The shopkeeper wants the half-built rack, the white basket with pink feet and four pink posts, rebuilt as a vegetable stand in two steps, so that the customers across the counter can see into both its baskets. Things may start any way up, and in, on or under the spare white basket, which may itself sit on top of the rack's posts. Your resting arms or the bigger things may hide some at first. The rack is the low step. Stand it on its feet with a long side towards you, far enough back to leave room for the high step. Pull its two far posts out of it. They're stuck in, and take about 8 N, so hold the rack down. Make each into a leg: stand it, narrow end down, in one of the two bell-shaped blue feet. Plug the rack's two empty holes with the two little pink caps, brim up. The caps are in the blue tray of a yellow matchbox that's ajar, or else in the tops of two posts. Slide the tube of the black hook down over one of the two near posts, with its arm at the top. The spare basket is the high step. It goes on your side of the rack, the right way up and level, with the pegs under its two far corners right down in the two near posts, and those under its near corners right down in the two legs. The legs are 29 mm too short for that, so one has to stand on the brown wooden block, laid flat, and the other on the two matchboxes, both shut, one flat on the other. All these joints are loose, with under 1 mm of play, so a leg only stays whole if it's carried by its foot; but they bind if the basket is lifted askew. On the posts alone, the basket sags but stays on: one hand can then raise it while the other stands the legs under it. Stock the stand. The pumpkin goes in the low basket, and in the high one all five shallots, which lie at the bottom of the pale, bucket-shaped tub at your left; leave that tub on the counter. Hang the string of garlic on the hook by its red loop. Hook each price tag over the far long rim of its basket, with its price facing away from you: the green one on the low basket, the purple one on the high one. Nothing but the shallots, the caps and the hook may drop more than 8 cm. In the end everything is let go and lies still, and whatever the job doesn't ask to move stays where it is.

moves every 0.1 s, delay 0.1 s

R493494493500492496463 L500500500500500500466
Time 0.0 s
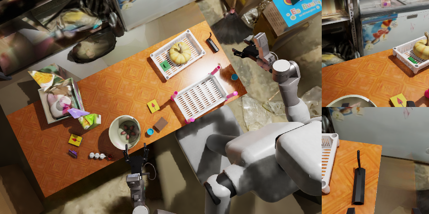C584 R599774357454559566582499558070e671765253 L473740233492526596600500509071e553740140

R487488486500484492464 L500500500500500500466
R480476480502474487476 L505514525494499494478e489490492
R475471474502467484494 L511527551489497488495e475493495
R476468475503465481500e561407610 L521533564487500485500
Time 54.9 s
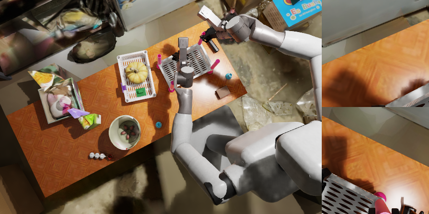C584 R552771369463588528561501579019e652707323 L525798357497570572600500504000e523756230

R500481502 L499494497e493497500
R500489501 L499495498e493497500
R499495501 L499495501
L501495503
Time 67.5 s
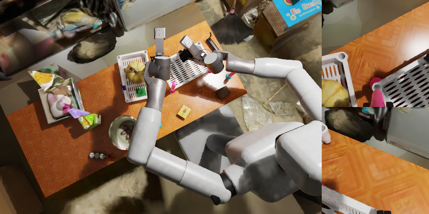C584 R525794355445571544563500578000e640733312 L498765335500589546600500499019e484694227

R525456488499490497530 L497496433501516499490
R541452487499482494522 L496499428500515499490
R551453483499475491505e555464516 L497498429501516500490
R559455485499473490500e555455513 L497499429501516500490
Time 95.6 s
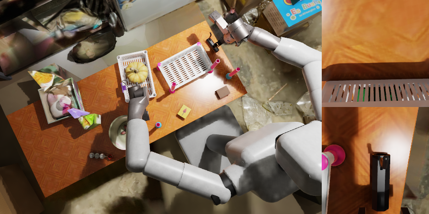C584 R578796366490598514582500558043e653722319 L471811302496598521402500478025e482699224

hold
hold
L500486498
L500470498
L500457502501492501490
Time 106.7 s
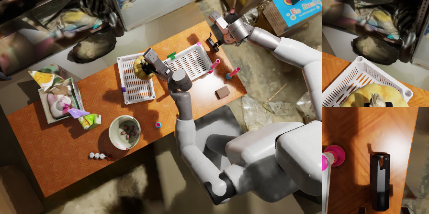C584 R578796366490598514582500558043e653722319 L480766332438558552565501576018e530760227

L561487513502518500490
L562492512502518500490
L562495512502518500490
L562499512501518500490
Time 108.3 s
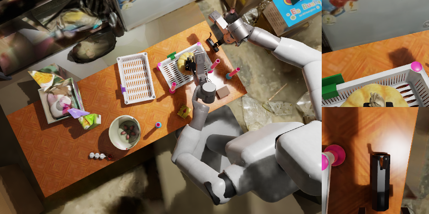C584 R578796366490598514582500558043e653722319 L539785343482557580597500522022e525762217

L503499501
L504499501
L504499501
L504499501
L504499501
L504499501
L503499501
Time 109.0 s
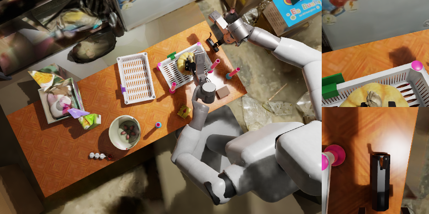C584 R578796366490598514582500558043e653722319 L539786343482557580598500522025e525762217

L502499501
L502499501
hold
hold
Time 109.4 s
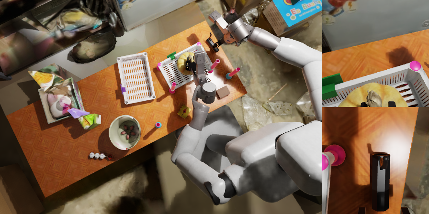C584 R578796366490598514582500558043e653722319 L539785343482557580598500522025e525762217

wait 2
Re502487505
Re502475509
R504498504
R504498505
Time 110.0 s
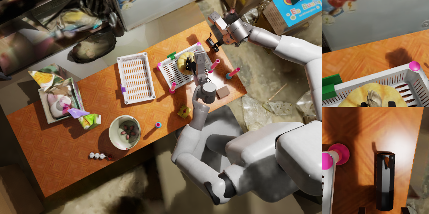C584 R577797366489599513582501558043e653718320 L540785343482557580598500522025e525762217

R502500501
hold
hold
hold
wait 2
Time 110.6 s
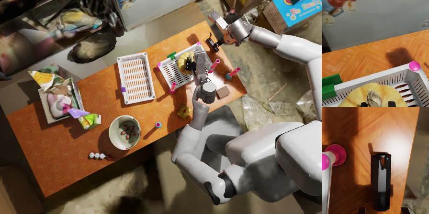C584 R578796366490598514582500558043e653716321 L540785343482557580598500522025e525762217

hold
hold
R499511502 L501498496500500500517
R497522504 L501496493500500500517
R496534502 L503487483500500500511
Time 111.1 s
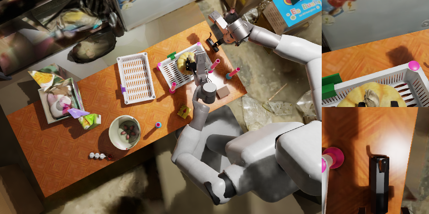C584 R578799368490598515582500558043e652717321 L540785343483557580598500521036e525762216

R495539502 L503478475
R497533501e485505497 L496473473500505500500
R498525500e488500499 L486472473500510500500
R500511502501500499460 L474469474500513501500
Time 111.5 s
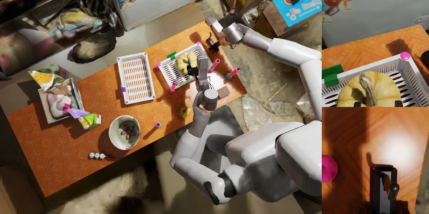C584 R576812369489598514582501558043e647721319 L541777333488558581599499515042e521762210

R499502501501500500460 L472468475499516501500
R498499500500500500470 L477478486500509502500
R499500500500500500472 L486490497
R499499500500500500472 L498499499
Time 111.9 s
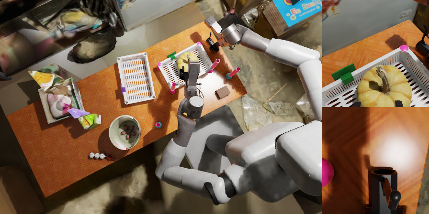C584 R576814369490598515582500557028e645721319 L533768326501559581600500499042e507755202

R499499499500500500472
hold
hold
hold
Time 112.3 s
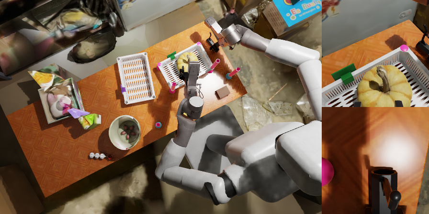C584 R576814369490598515582500557028e646720319 L533768326501559581600500499042e507754201

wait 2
R498484499500500501490 L491492491501500500460
R497468499501500502490 L483485482500501500460
R490455494506497507490 L470480470500506501472
R485450486509495511490 L462478461500511501493e450440445
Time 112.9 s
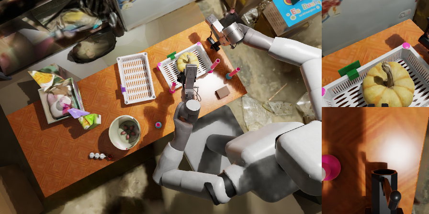C584 R576808368489598515582500557028e648719320 L530765322502559581600500498008e504753198

R479447475512494516490 L453484454499517503500e448412433
R474445472515493519490 L451490453498523504500
R474445468515492519490e536491496 L448498450497527504500e479398450
R475447467515492519490e529493495 L444501447497530504500e491414469
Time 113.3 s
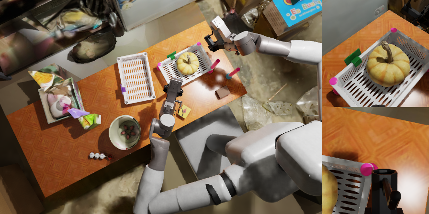C584 R566783359464587533576507564028e666714320 L516757304527558577594499467000e486721174

R475446468515492519490 L451504454496526504500e497449486
R475446467515492519490 L458505464497520503500
R472451463516491519490 L476502485499508501500
R469455460516491520490 L490501498
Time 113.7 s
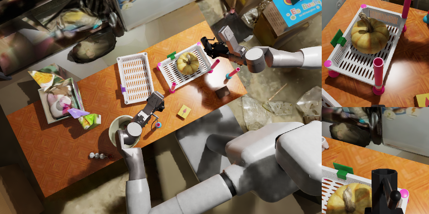C584 R554760348438563546566511574028e674714318 L501758288549561562578501438000e484702167

R464471452516491521490 L499499501
R460484447517490522490
R457507441515490520490
R457520443514491519490
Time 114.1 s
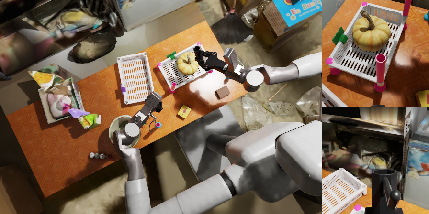C584 R539745331417524550553508584028e670721316 L500758288549561562578501437000e484702167

R458530444514491518490
R458533446514492517490
R467530457510494512490
R475523467507495508490
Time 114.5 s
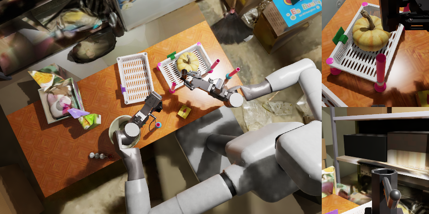C584 R522752310410489542542502591028e654737311 L500758288549561562578501437000e484702167

R487512484504498504490
R495507493
R499501498
R499501498
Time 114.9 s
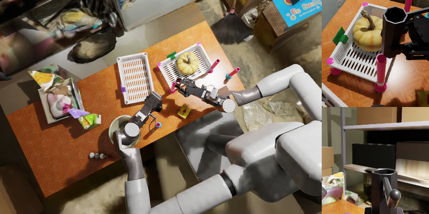C584 R518757305409483538539499592028e647742307 L500758288549561562578501438000e484702167

R499501498
R499501498
R499501498
R499501498
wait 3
R498502501504500511490
R495504503509500522490
R496516503505501512490
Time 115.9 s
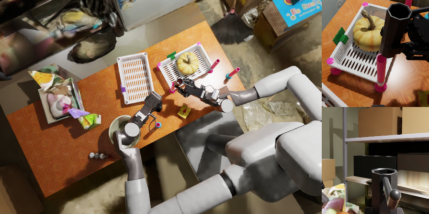C584 R517755304412469536538500592028e644744305 L500758288549561562578501438000e484702167

R498518502
R499507502
R497503502
R497501502
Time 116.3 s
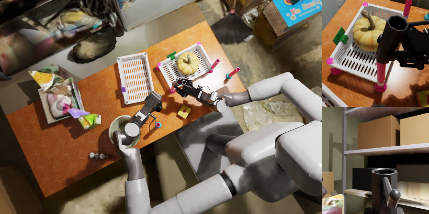C584 R516760305414463536539500592028e640748300 L500758288549561562578501438000e484702167

R497501503
R497501503498500496490
R496501503496500491490
R497498503496500489490
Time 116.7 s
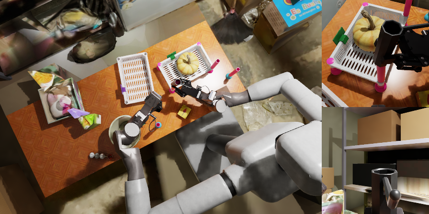C584 R514761305413468537539501592028e640747300 L500758288549561562578501438000e484702167

R498498503497500490490
R498499502497500492490
R498502503497500493490
R499500503499500497490
